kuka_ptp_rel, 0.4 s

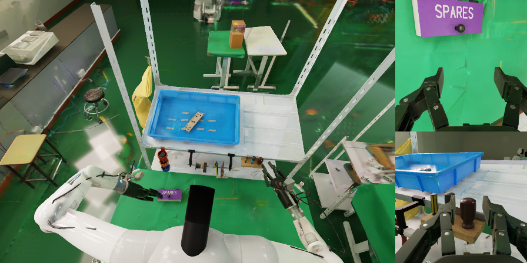R joints 29 -24 -49 51 44 -79 -61, 477 -380 325, 90 41 14, 41 -91 4, 38. L joints -128 18 110 -80 50 68 -90, 328 222 148, 11 -59 -80, 5 -80 59, 68. Camera -117 1 1281, 65 1 -76, 4 -100 3

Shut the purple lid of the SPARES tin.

R: GRIP(38.3)
L: PTP_REL {A1 -0.55, A2 0.04, A3 0.09, A4 -0.66, A5 0.50, A6 0.01, A7 -1.12}
L: GRIP(70.4)
